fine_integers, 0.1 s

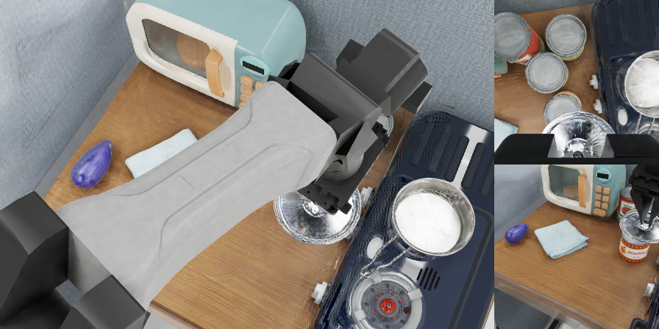R 348 -105 128, 30 -5 -95, -15 -99 1, 11. Camera 95 -153 769, 36 20 -91, 47 -88 0
34849,-10455,12755,30671,-2264,4733,1113

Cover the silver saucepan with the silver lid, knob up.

37973,-17012,12093,30520,-3995,4251,0
